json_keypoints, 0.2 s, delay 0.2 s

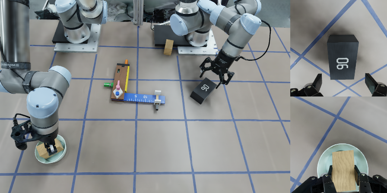R 697 -348 69, 16 -28 -95, -86 -51 0, 45. L 395 345 101, 25 -24 -94, 69 72 0, 88. Camera 891 -2 803, -51 5 -86, 1 100 5
{"right": {"points": [677.2, -314.8, 182.9, 724.6, -331.8, 69.2, 668.7, -364.5, 69.3]}, "left": {"points": [365.4, 373.9, 213.1, 432.6, 383.9, 100.5, 358.1, 306.3, 100.5]}}

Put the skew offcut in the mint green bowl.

{"right": {"points": [677.4, -314.7, 175.8, 707.5, -341.8, 62.2, 686.0, -354.4, 62.2]}, "left": {"points": [365.3, 373.8, 213.1, 432.5, 383.7, 100.5, 357.8, 306.3, 100.5]}}
